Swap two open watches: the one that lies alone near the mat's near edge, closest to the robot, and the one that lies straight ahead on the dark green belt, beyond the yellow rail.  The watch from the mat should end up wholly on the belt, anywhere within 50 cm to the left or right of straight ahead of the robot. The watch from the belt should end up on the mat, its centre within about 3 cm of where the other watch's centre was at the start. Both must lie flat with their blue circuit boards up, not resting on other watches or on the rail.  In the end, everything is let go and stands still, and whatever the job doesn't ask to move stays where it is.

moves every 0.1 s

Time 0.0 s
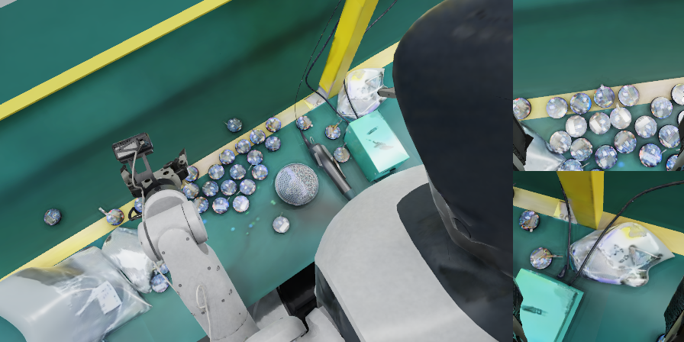C572 R583702378441561553565498576121e640687273 L444698321466561572591501542121e504690213

L508503497
L516505494
L532511490497504499500
L543515486494507499500
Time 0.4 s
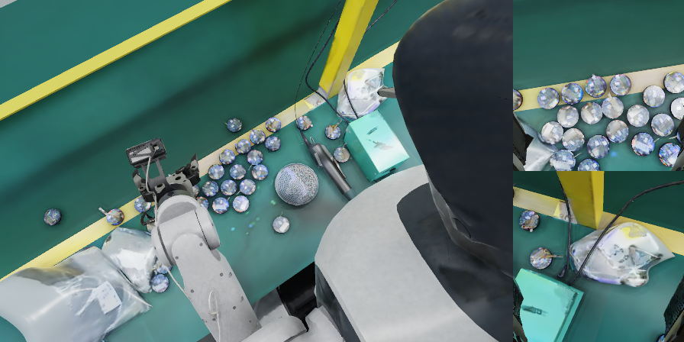C572 R583702378441561553565498576121e640687273 L452700317468563571592502540121e507689208

L552519482490512499489
L556520480488515499489
L555519480486517499485
L555519480485519499491
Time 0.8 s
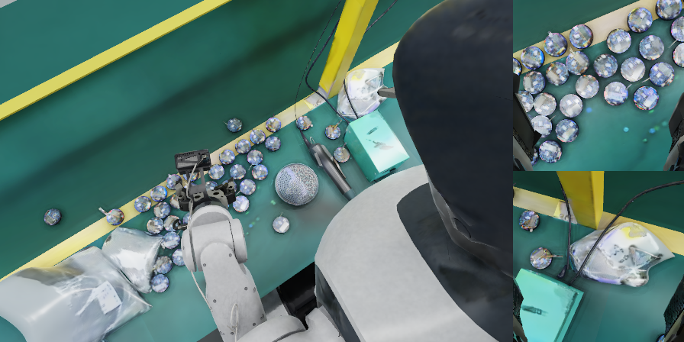C572 R583702378441561553565498576121e640687273 L474709309484576563598507518106e510687200

L554518482485519499487
L553518482485519498491
L553519483486519498487e485499499
L552522483486519499491e483500501
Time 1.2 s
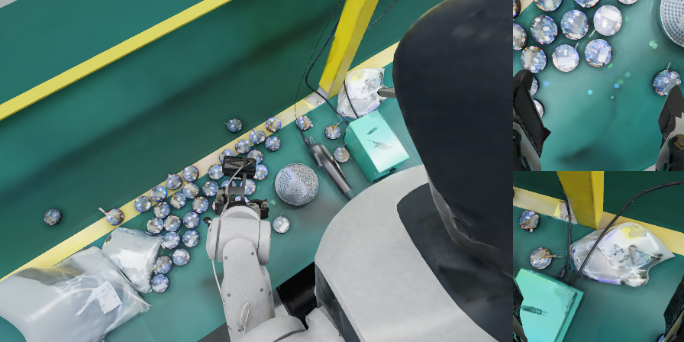C572 R583702378441561553565498576121e640687273 L496717301500588547599505489090e505686198

L551529482486518499489
L550533483487516499493
L538534486490512500493e466497504
L526534489493510501500
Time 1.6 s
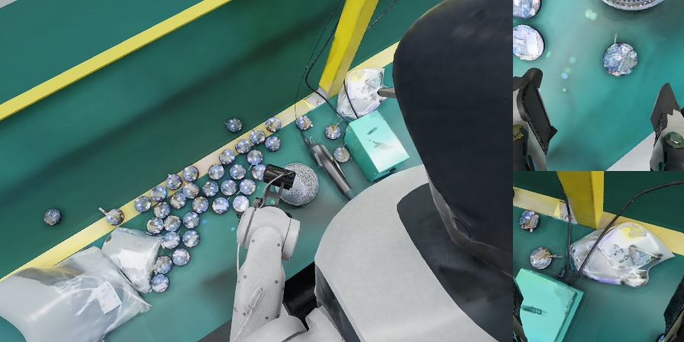C572 R583702378441561553565498576121e640687273 L513730295509595531595501469080e496685199

L518528494497504500500
L512522496
L506511497e496498498
L503504497e494499500
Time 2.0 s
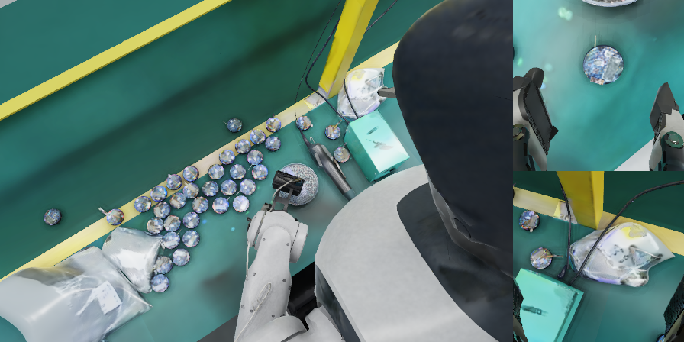C572 R583702378441561553565498576121e640687273 L517737294510595529595500467079e495685198

hold
hold
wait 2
L501509501
L501518502
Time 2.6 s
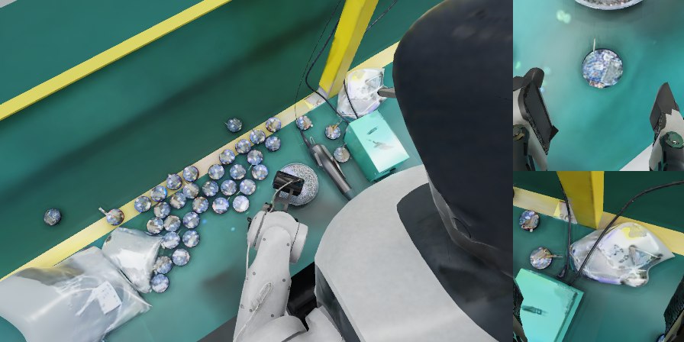C572 R583702378441561553565498576121e640687273 L518739294510595530594500467079e495685198

L500524500499500500491
L501524500499500500491
L501519500499500500492
L501515501
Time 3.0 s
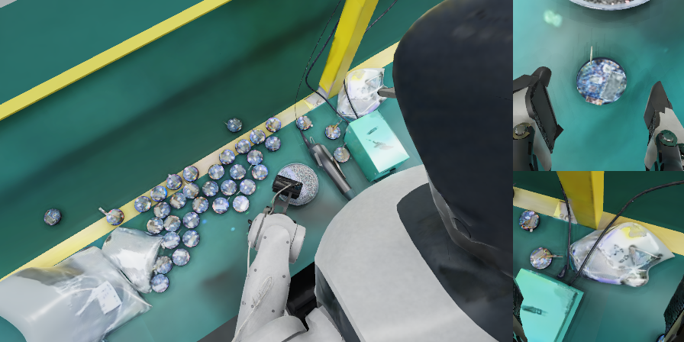C572 R583702378441561553565498576121e640687273 L518748294510595529595499467069e495685199

L500511501e495500503
L500509500e494500502
L499507500
L500505500
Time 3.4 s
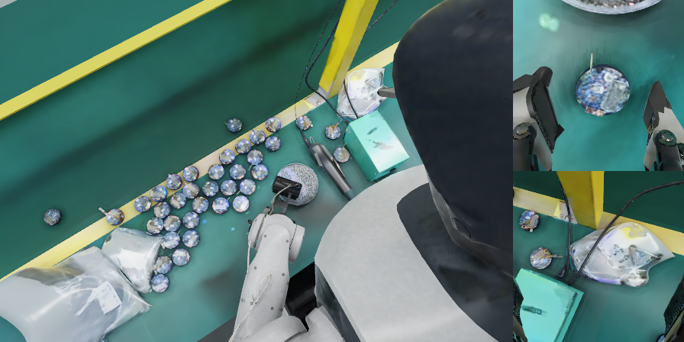C572 R583702378441561553565498576121e640687273 L518751295510595529595500467068e494685200

L500503500500500500463
L500501500500500500463
L500501500500500500476
L500501500500500501488
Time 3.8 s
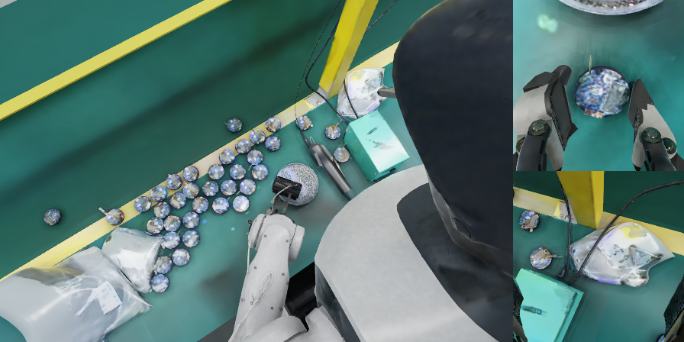C572 R583702378441561553565498576121e640687273 L518751295510595529594500467043e494685200

L500501500500500501488
L500501499500500500488
L500491499
L500482500
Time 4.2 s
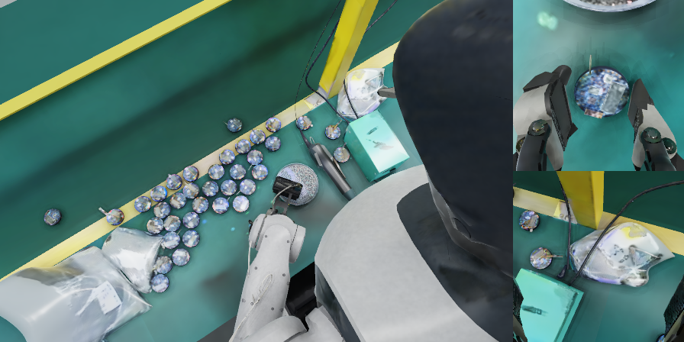C572 R583702378441561553565498576121e640687273 L518749294510595529594500467043e494685200

L500472501
L499468501
L499480502
L499493502
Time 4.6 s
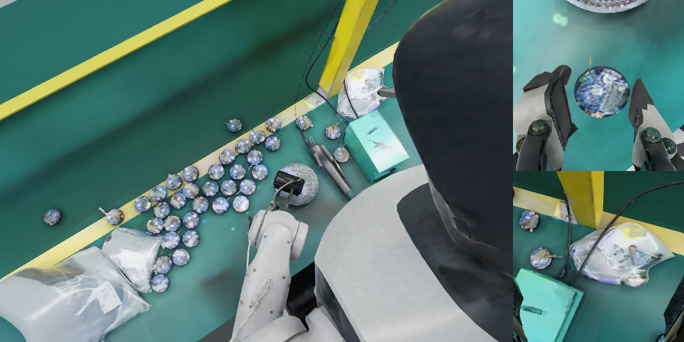C572 R583702378441561553565498576121e640687273 L518741295510595529594500467043e493685200

hold
hold
L494494506
L488489512
L477485527501497500490
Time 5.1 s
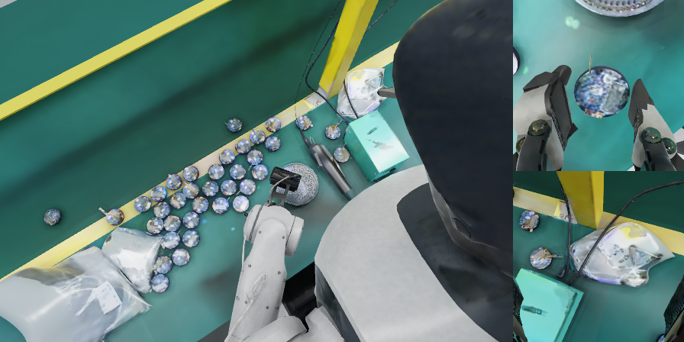C572 R583702378441561553565498576121e640687273 L515738298510595529595499468043e492686204

L468485537501494500490
L460488546501490501490e483504542
L457492549501488501490e480501545
L455495550501487501490
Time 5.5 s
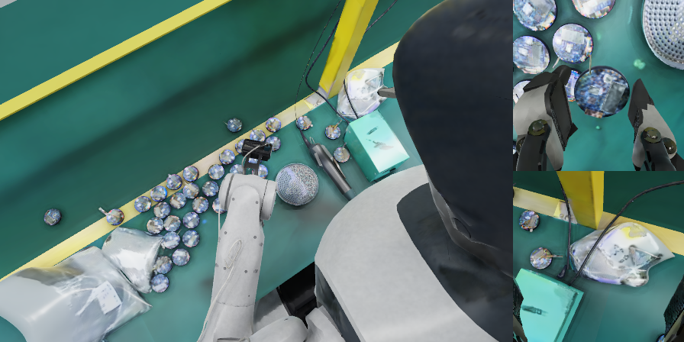C572 R583702378441561553565498576121e640687273 L499734315506595530598500482043e487687219

L456497549500486500490
L457498548500485500490
L456498549500484500490e486490545
L456498549501484501490e484486546
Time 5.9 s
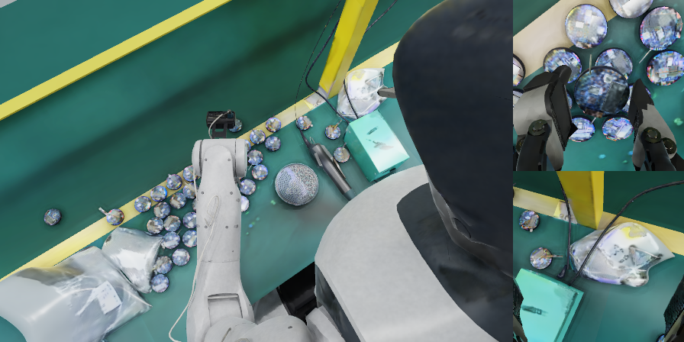C572 R583702378441561553565498576121e640687273 L482734335499595531600499505043e484685238

L455498549501485501490
L459502548500486500490
L457505548500486500490
L466518539500488500490
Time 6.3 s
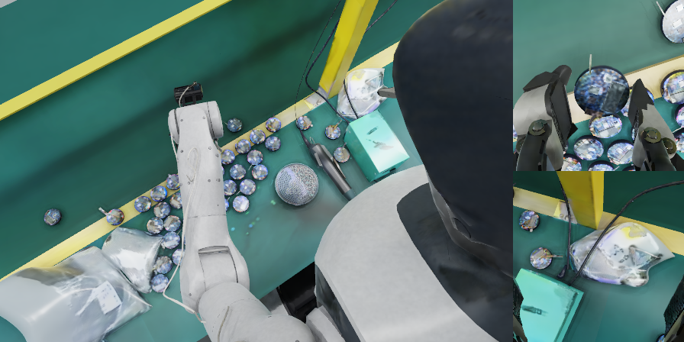C572 R583702378441561553565498576121e640687273 L465737354493595531597499524043e482678256

L473528530500491501490
L487531514499494500490
L495526505499497500490
L499520501
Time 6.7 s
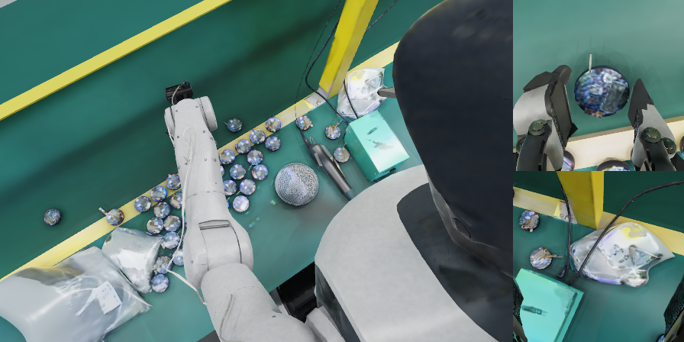C572 R583702378441561553565498576121e640687273 L459749360490595530595500532043e483672266

L500515500
L500510501
L501508501
L500503501500500500525
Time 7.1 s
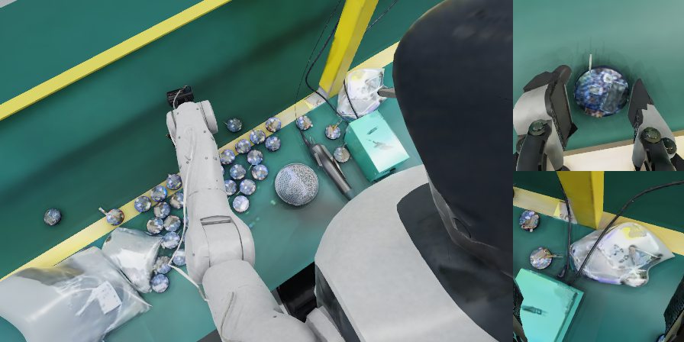C572 R583702378441561553565498576121e640687273 L459753360490595529595500532046e484671267

L501500501500500500525
L500499501500500500518
hold
hold
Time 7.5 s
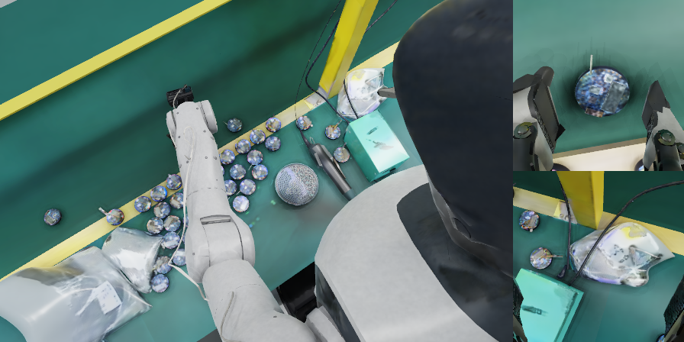C572 R583702378441561553565498576121e640687273 L459753360490595529595500532066e484671267

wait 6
L500493500
L500485500
L504472502
L509465503
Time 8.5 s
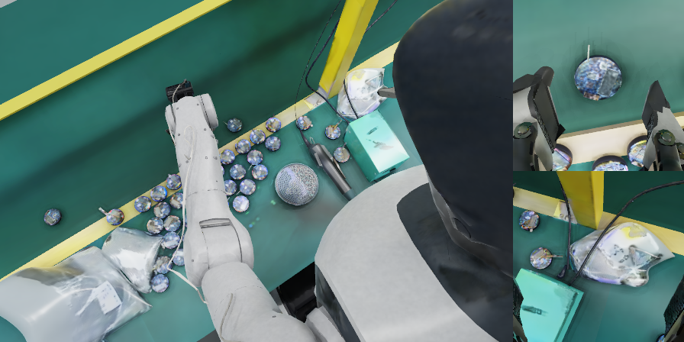C572 R583702378441561553565498576121e640687273 L461745360490595528595500533066e484672266

L527473512501501500509
L543486516501501501509
L549496516500501500508
L543500514
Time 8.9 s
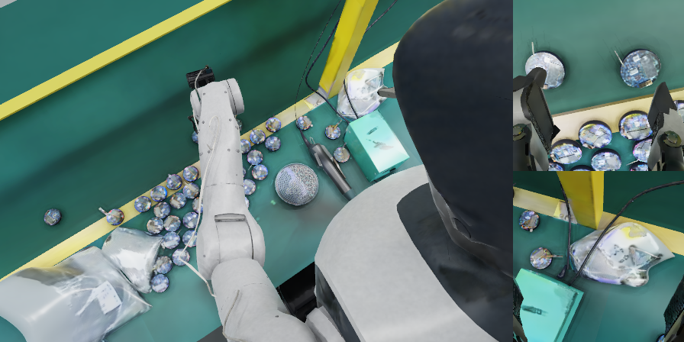C572 R583702378441561553565498576121e640687273 L476739366490595529595500533076e489672269

L530502510
L523501509
L511501504
L504500501
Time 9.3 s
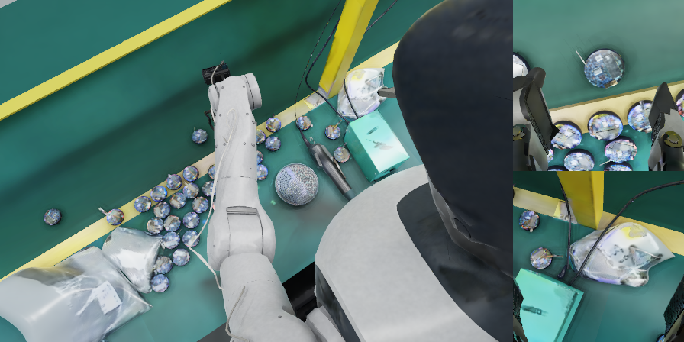C572 R583702378441561553565498576121e640687273 L484739368491595529595500532077e494671272

hold
hold
L500509500
L501518501
L502523499500500500493
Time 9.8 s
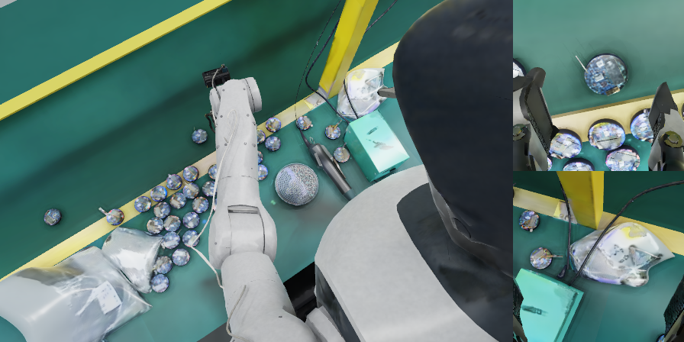C572 R583702378441561553565498576121e640687273 L484744369490595529595500532076e494671272

L503522500500500500493
L502518500500500499493
L502514500
L501509501
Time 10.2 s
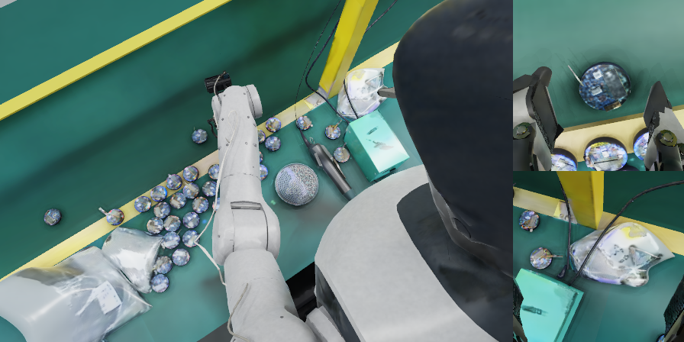C572 R583702378441561553565498576121e640687273 L484751369490595530595500532069e496670274

L502508500
L501505501
L501504500
L501502501500500500462
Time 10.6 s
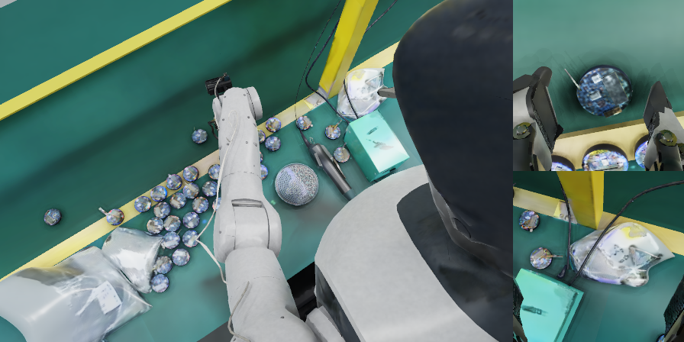C572 R583702378441561553565498576121e640687273 L484753369490595529595500532062e496669275

L501501501500500500462e496497502
L501500501500500500475e495498501
L498500499500501501488
L498500500500500500488
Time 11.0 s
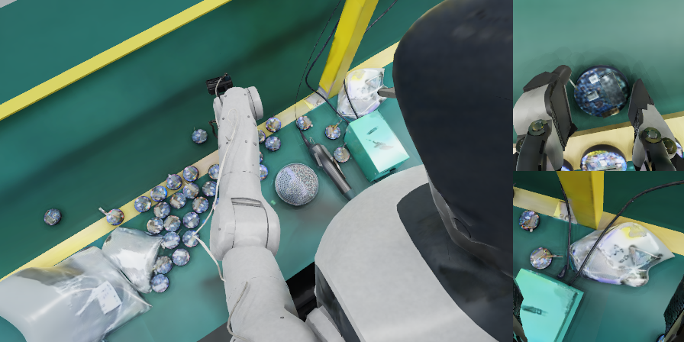C572 R583702378441561553565498576121e640687273 L484753369490595529595500532043e495668275

L500500500500500500488
L501491500
L501481500
L499473501
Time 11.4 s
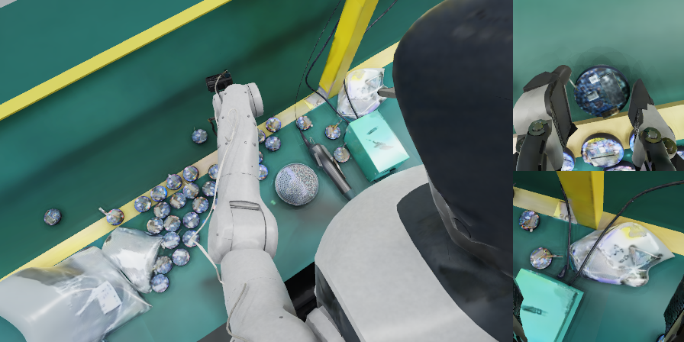C572 R583702378441561553565498576121e640687273 L485748369490595529595500532043e494670273

L499470500
L499481501
L499495501
L499502498
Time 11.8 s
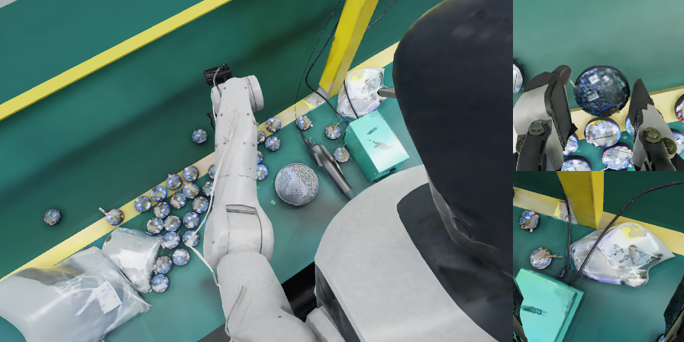C572 R583702378441561553565498576121e640687273 L485742369490595530595500532043e492670272

L499501498
hold
hold
hold
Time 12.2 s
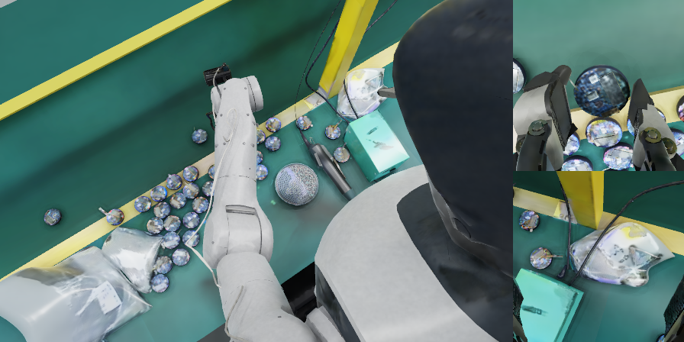C572 R583702378441561553565498576121e640687273 L484742369490595529595500532043e492671271

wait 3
L504494493
L507488485
L514484470500504500490
L520483456500508500490
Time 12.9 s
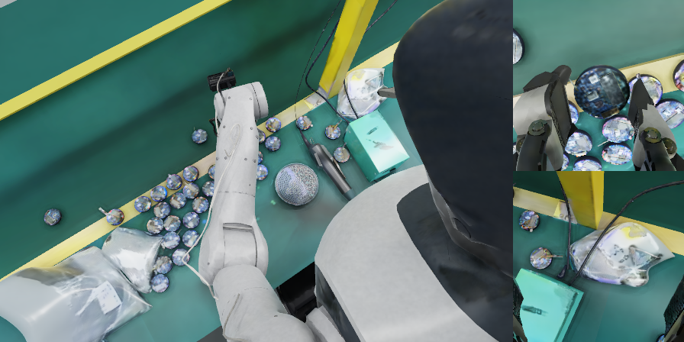C572 R583702378441561553565498576121e640687273 L489736359491595529596500529043e489677262

L525489446501512500490
L527494442501514500490
L527499439500516500490e480512445
L528500439500517500490e477505447
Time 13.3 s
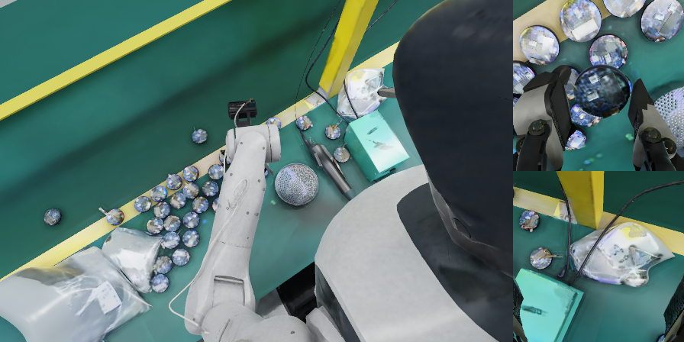C572 R583702378441561553565498576121e640687273 L499734336498595531600500508043e483684240

L527502438500518501490
L529501438500519500490
L529503438500518500490
L528504439500516500490e481488454
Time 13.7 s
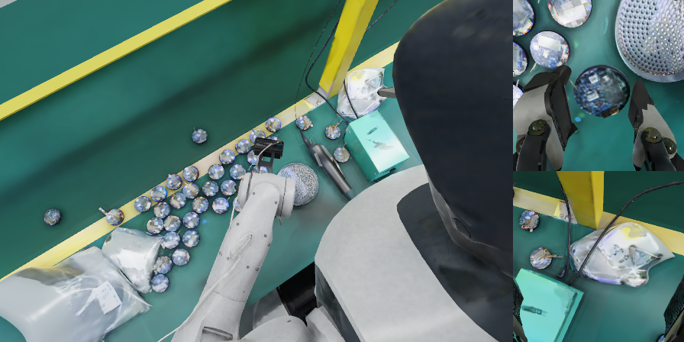C572 R583702378441561553565498576121e640687273 L511734311505595531598500483043e477683220

L525516446500514500490e483486461
L521526453500512500490
L512531469499508500490
L506530485499505500490
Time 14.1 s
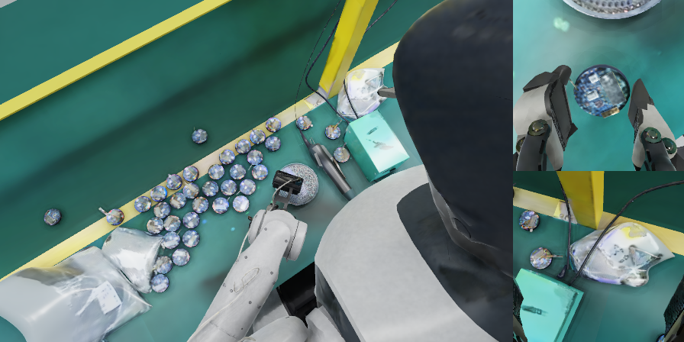C572 R583702378441561553565498576121e640687273 L518744295510595530595500468043e473679208

L500524496
L499518498
L500512500
L500509500
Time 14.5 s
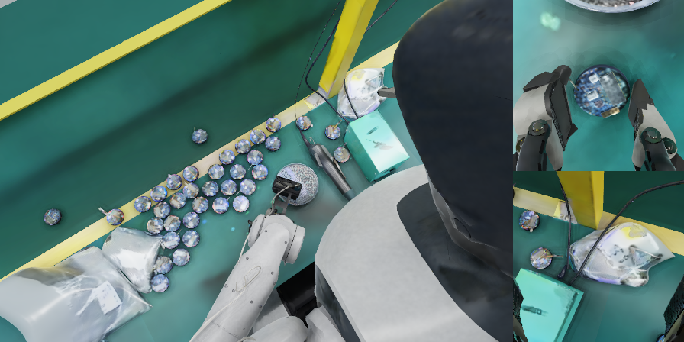C572 R583702378441561553565498576121e640687273 L518751294510595529594500467043e473680207

L501504501
hold
hold
hold
hold
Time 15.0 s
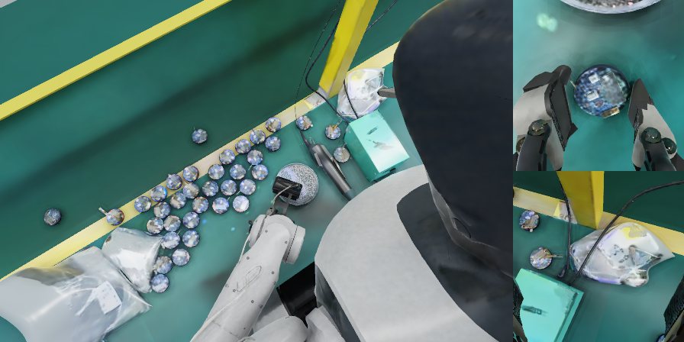C572 R583702378441561553565498576121e640687273 L518751295510595529594500467043e474680208

L499500501500500500525
L499500500500500500525
L499500500500500500518
hold
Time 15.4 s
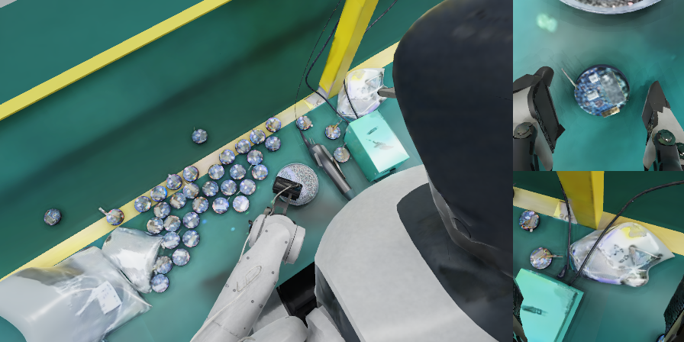C572 R583702378441561553565498576121e640687273 L518751295510595529594500467067e474680208

hold
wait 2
L500493500
L500486500
L500473500500500500506
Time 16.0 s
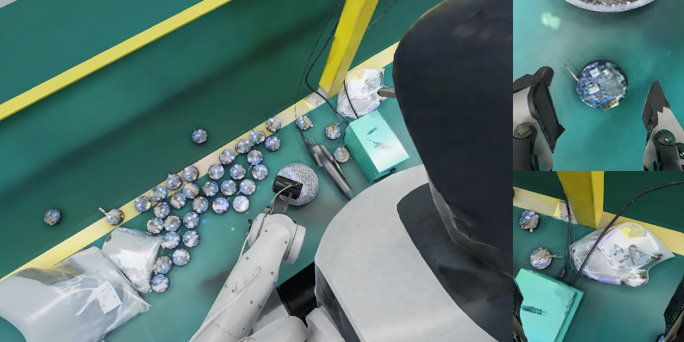C572 R583702378441561553565498576121e640687273 L518748294510595529594500467068e473679207

L499465498500500500506
L499461497501500500509
L498463494501500500506
L498471495
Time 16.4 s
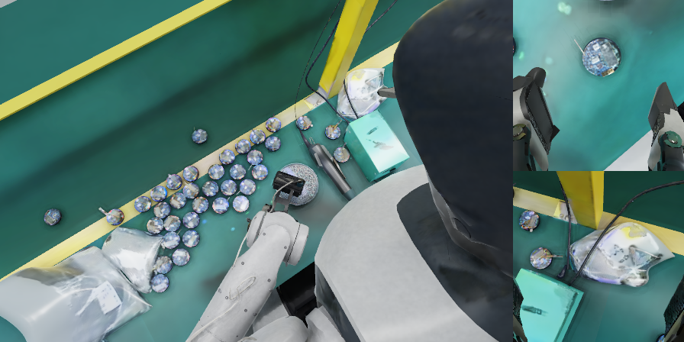C572 R583702378441561553565498576121e640687273 L517733292510595529594500467077e470677207

L498478496e485490504
L499488497e488492505
L499496499
hold
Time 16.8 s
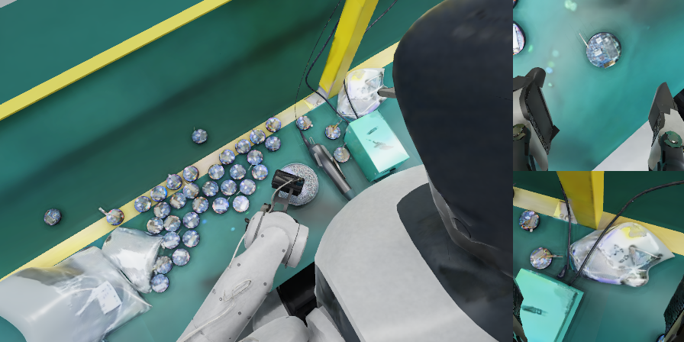C572 R583702378441561553565498576121e640687273 L517729292510595530594500467077e466675208

hold
hold
hold
hold
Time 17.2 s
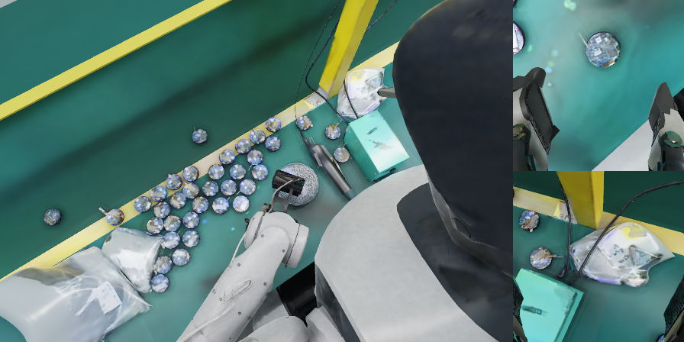C572 R583702378441561553565498576121e640687273 L517729291510595529594500467077e466675208

hold
hold
hold
hold
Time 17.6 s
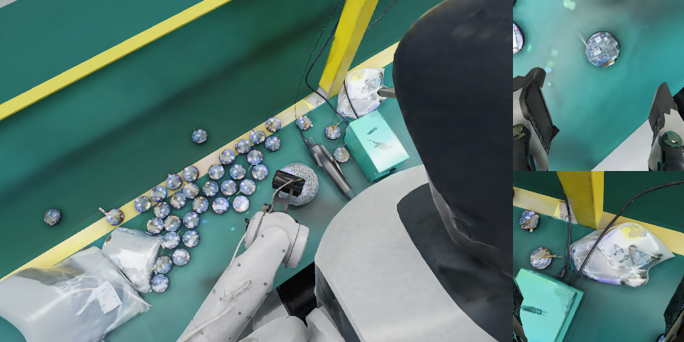C572 R583702378441561553565498576121e640687273 L517729291510595529594500467077e466675208

hold
hold
hold
hold
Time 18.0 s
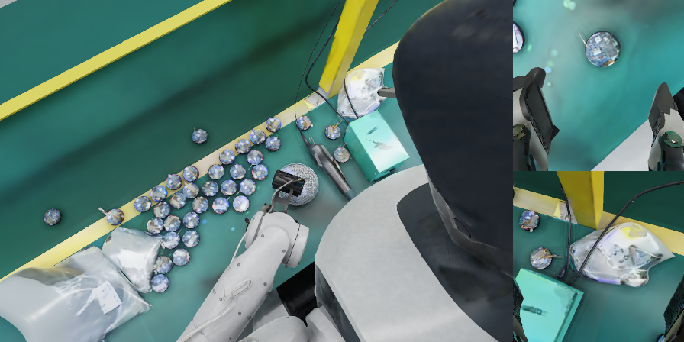C572 R583702378441561553565498576121e640687273 L517729291510595529594500467077e466675208

done
